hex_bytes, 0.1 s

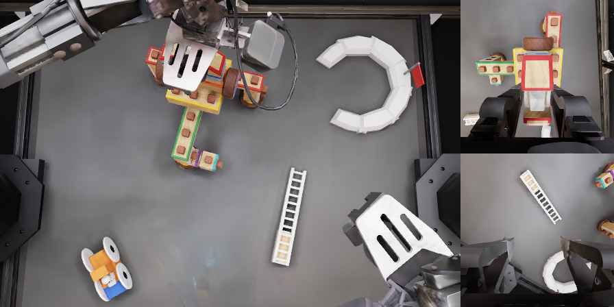R 171 435 -49, -14 99 5, -63 -13 77, 55. L -52 510 216, -1 100 0, 26 1 97, 31. Camera 712, 0 99 14, 100 0 0

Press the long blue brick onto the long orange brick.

8008008008008008000027FE8037FB800800800FFF
